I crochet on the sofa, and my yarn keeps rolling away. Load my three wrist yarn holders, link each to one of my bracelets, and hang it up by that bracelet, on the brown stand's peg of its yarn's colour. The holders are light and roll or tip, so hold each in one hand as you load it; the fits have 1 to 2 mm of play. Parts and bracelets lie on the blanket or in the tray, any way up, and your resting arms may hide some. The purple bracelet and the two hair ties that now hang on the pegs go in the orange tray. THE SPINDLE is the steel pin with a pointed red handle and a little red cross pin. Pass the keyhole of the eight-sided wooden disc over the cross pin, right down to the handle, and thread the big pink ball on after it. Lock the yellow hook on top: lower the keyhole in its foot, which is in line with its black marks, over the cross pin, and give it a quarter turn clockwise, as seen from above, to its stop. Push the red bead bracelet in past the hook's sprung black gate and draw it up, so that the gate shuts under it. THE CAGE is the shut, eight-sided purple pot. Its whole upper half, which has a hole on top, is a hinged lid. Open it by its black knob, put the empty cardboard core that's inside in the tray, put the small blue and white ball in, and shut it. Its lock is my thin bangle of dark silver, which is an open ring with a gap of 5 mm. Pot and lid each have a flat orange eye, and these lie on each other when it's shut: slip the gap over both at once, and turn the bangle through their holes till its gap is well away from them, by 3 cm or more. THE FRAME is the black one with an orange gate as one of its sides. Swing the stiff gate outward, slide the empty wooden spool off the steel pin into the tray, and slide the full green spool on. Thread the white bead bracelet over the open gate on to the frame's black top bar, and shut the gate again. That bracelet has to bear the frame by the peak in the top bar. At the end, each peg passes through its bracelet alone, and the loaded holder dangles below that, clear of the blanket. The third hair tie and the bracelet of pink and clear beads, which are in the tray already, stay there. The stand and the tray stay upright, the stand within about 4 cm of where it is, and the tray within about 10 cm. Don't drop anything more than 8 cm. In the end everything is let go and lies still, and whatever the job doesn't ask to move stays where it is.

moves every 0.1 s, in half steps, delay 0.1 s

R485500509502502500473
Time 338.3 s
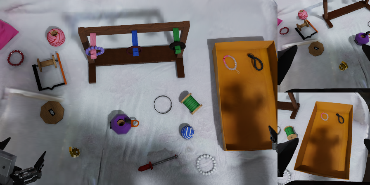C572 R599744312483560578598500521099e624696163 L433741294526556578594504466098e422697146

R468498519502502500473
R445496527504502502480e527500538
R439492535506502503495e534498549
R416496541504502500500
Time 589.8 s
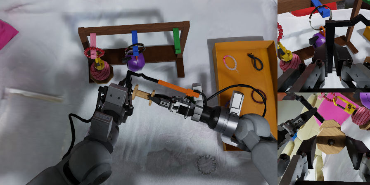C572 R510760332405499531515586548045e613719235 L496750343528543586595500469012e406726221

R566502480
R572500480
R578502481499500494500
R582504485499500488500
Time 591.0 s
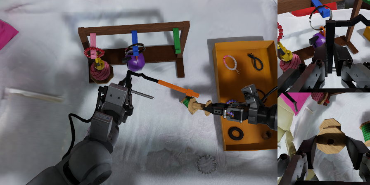C572 R553768327415547526553572544045e636696228 L496750343528543586595500469012e406726221

R574506508497496462500e527442514
R574508508497496462500e525442518
R574508506497496462500
R572510504497496460500
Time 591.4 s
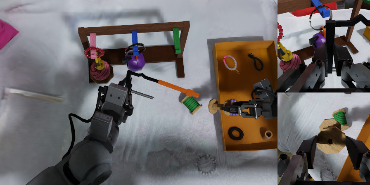C572 R568771328431569522570556544045e641685231 L496750343528543586595500469012e406726221

R574510506497496460500e518402544
R574510504495496459500
R580514501493496459500
R578514501495496459500
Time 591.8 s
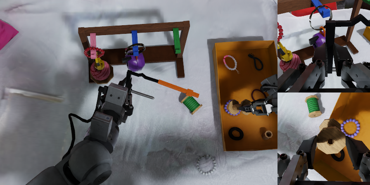C572 R583774330453586518582536544045e644669239 L496750343528543586595500469012e406726221

R574516502495496461500
R568520500495496463500
R546538500498496478500
R526554498499498490500
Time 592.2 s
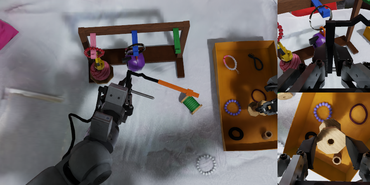C572 R596778330475596515587515546045e641656249 L496750343528543586595500469012e406726221

R514560495e479504536
R508554501e479500536
R510540503
R510530501
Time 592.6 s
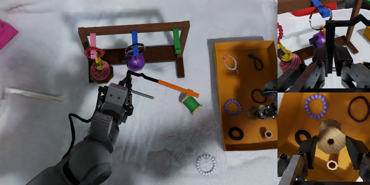C572 R597789330478596514587513547045e638656255 L496750343528543586595500469012e406726221

R506516501
R504504502e495494510
R502498504500502500514e495490508
R504496504500502500514
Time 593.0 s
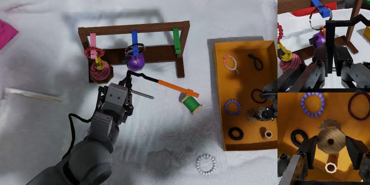C572 R598792329478597514587513547046e636657257 L496750343528543586595500469012e406726221

R504498504502502500511
R504498502
hold
hold
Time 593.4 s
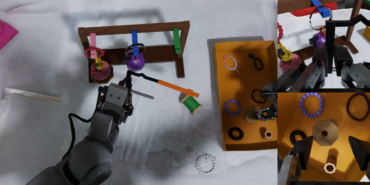C572 R598792330478597514588513546058e636656257 L496750343528543586595500469012e406726221

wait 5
R500470502 L499506488502506498490
R500440502 L500512478504512496490
R490416505 L497522466506516497490
R480408504502496500500e512446479 L497524460506520497490
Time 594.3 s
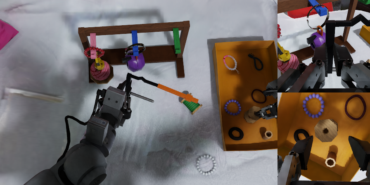C572 R599784330478597514588513545058e638653255 L496750340534539585593499463012e401723219

R435450509510490505500e496464504 L495536445508526495490
R401496508513484507500 L493542435513532493490
R380524492509482507500 L490552431510532495490
R378522498511484509500 L489550435510530497490
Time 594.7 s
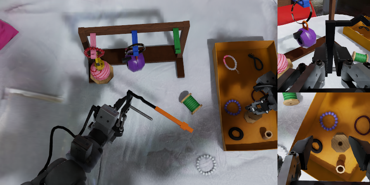C572 R585777332475595520584512552058e637648255 L497755329553529579583498445012e391712213

R381522502513484509500 L491544443510528497490
R388526500513484507500 L488544449508526497490
R405534504511484507500 L487534463506518497490
R421542507509486507500 L488530471504512498490e499498488
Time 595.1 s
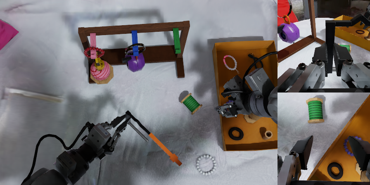C572 R562781333467591526577511562058e632653262 L496761318569521569571500429012e386706210

R449540510508492505500 L495518484502508500490e503502488
R463532509506494503500 L494512497
R483516507 L496502504
R496506504 L498504500
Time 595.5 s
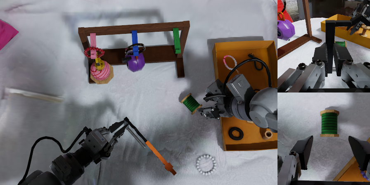C572 R552788335462588528573510567058e628658268 L495763315573519566567501426012e385705209

R502502504 L498504500
hold
hold
hold
